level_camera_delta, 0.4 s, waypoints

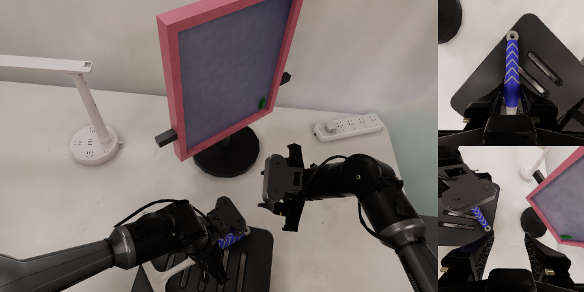R 123 556 293, -52 79 32, 12 -30 95, 60. L 9 675 202, 21 97 13, 54 0 -84, 29. Camera 805, 4 81 58, 100 -4 0

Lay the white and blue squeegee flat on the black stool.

R500500500500500500501 L492490504499458498471
